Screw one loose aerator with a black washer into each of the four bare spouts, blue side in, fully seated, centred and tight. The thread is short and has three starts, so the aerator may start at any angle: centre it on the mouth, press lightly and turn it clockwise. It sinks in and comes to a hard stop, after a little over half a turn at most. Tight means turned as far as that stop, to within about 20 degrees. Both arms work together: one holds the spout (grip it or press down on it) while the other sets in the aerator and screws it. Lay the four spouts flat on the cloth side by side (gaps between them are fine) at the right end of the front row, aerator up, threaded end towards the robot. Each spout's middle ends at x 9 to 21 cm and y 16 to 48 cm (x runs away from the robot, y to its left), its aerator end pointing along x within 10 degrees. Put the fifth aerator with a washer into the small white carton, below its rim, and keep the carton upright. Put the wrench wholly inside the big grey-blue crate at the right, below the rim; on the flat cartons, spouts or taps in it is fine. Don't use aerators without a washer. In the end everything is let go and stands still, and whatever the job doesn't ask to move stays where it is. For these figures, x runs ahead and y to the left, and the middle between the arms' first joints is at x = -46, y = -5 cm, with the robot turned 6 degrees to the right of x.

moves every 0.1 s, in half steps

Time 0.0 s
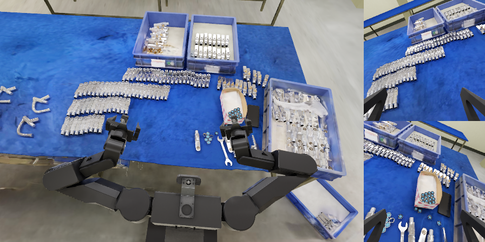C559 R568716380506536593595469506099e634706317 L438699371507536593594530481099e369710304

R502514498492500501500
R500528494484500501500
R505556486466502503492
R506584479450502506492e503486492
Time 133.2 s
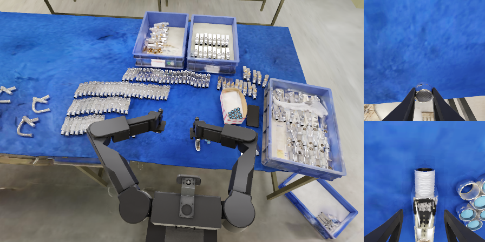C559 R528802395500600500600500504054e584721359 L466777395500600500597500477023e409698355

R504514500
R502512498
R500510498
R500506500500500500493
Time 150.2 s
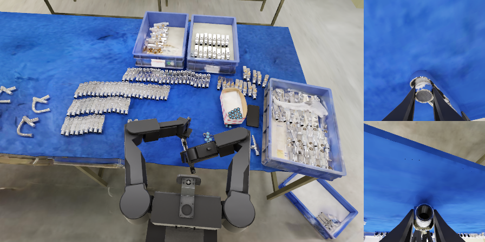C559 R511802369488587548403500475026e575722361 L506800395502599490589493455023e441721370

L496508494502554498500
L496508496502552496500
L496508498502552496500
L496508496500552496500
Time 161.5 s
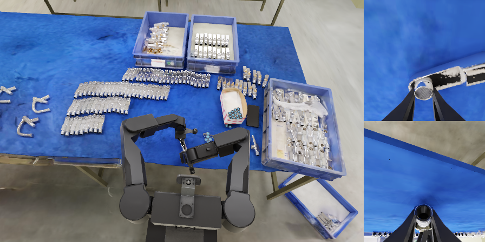C559 R509802368487587548403499474020e574722361 L501801395502600490490491401023e441714370

R504500502 L506500504502550494500
R502500502 L506500504502550496500
R504500504 L508500503500550496500
R504500504 L508500501500542496500e512520503
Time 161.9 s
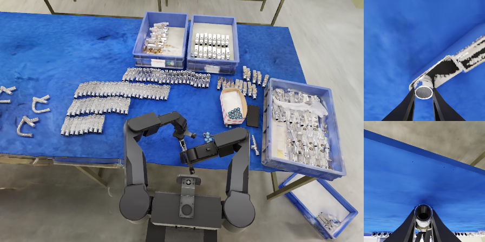C559 R509802368486587548403499474020e574722361 L501801395500600491454492411023e445714370

R504500502 L510500501500530494500e504524502
R504500502 L512502499497514492500
L508500499
L506500500
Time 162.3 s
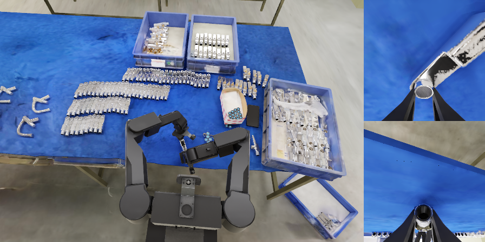C559 R509802368487587548403499474020e574722361 L501801395501600491445493416022e445716370

L508500497
L508500497
L508500497
L506502498
L506502498
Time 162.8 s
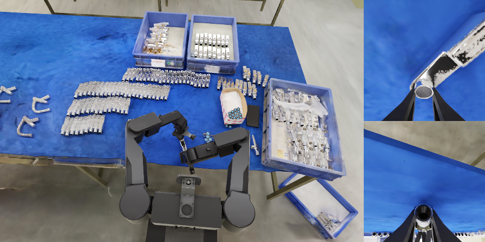C559 R509802368487587548403499474020e574722361 L501801395501600491445493417022e445717370

L506502498
L506502498
L506502496
L506502496
L506500498
L506500498
L504500498
L504500498
L504502498
L504502500
R500502500500500500489 L498500498500500500490
L490498497
L490498497
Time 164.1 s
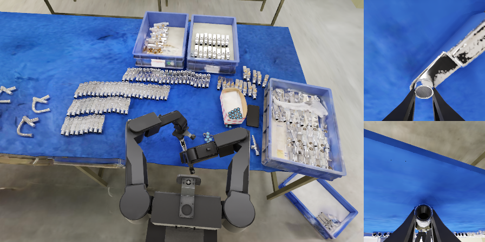C559 R510802368487587548403499474020e575722361 L501801395502600491445493416022e445717370

Re496488500 L494498496
R500500500500500500525e496488500 L494498496
R502500502500500500525 L494498496
R498500500500500500518 L496498496
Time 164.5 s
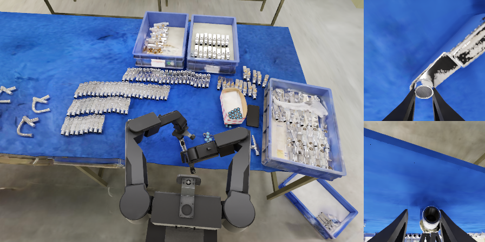C559 R511802369488587547403499476042e575721361 L501801395501600491445493416022e444717370

R492496497 L498498496
R490496497 L500498496
R490496497
R488496497
R491488489 L506500498
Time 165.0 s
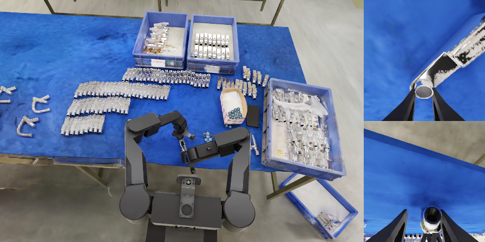C559 R511803369488587547403500477043e575721361 L501801395502600491446493416022e444717370

R494478480 L512500499
R509456461e512466497 L510500499
R526438446500494504500e527446492 L504500502
R568440476504490502500 L500492504
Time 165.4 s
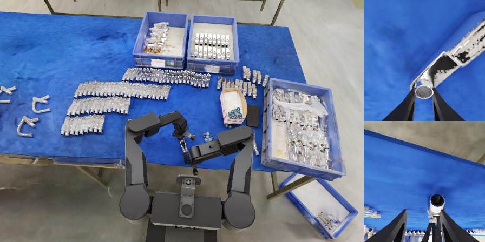C559 R515796365490587548402500480044e578717360 L501801394502599490445493417022e444717370

R600464500500490502500 L498484506
R627480510e604410447 L501472508
R621480512498494498500e595416438 L501466508
R591484529500520498500 L490436521
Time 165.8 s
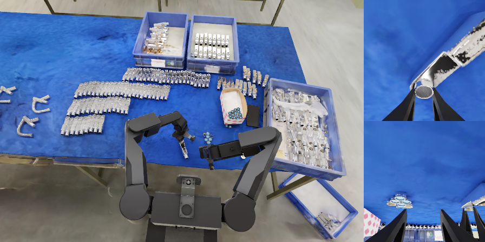C559 R542790372491586550402500482044e600701350 L501799392501599487444489418022e444715370

R568490543500548498500 L477410534506502498490
R527496562502554504494 L437420561508504497490
R526498574502558504494 L406448578508502497490
R528498580504560504494 L394472585506496498490
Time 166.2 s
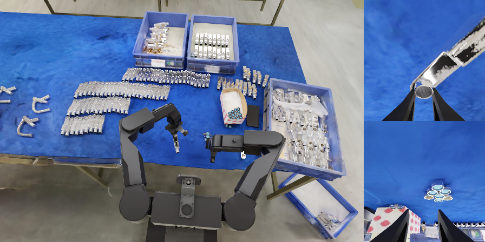C559 R554788384513586550403501523037e605706347 L487788399497599489436490424022e437710369

R531500582504562504500e473512518 L396480579504496496490
R531504584502562502500e456490526 L403486570501496492490
R537502587504560496500 L407476566501500492490
R538496593508562497500 L403466568504506496490e509412491
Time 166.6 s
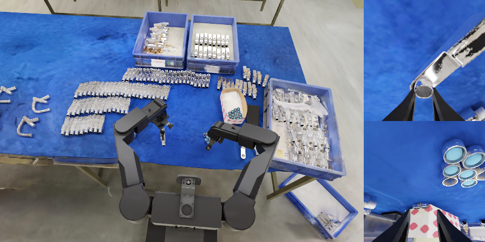C559 R564790398533586539424500565035e600708351 L467790411503599487434492425022e431711367

R539500589506564498500 L399464564504508500490e519414492
R537508587504562496500e419496539 L375472572509506509490
R537512585504562496500e409508539 L382486574506502504490
R531514566504540494500 L376488574508502505490
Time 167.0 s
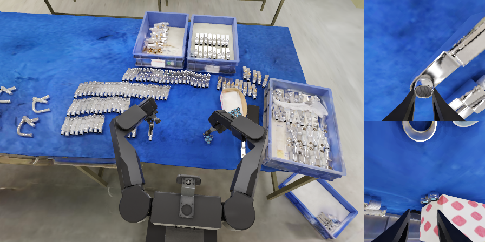C559 R574791413548585522458500591035e589709356 L448790421501599485427490433022e434703367

R524522546504522496500 L374484580510500505490
R503528516500506500500 L414500559508498503490
R488532501 L443520539508494505490e496548506
R474518498498494500500 L482522520e488542503
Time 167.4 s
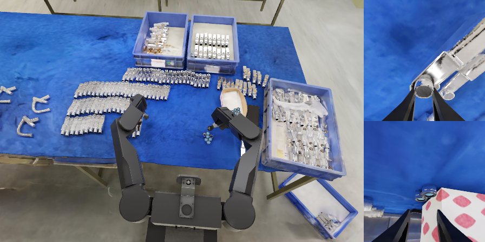C559 R580794418551584519466499594035e586712358 L432792429496599488426489434022e435708368

R472506500500494500500 L511512513503494490490
R468506501500492502500 L497490518506496498490
R468506499498492502500 L492474525508496499490
R470506498500492500500 L494476521508498499490
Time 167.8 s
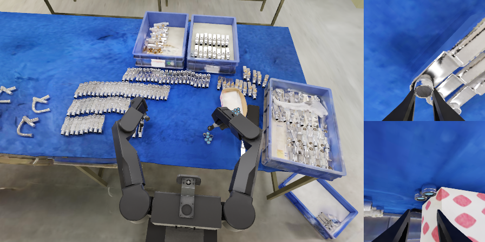C559 R580794418551584519467499594035e585712358 L433796428499599486426490433022e434712368

R470506498500494500500 L496476520508498499490
R468508497498492502500 L497478518508498499490
R468508497498492502500 L499478518508498499490
R468506497498492502500 L501478518506500498490
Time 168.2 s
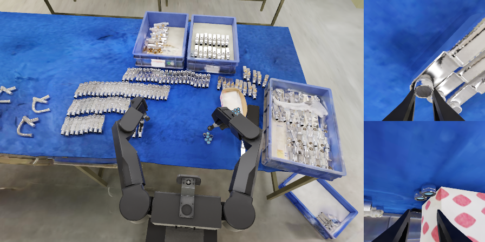C559 R580794418551584519467499594035e585712358 L433796428499599487426490433022e434712368

R468508497498492500500 L499476518506498498490
R470506498500492500500 L497478518506498500490
R468508497498492502500 L497478518506498500490
R468508497498492502500 L495478518508498501490
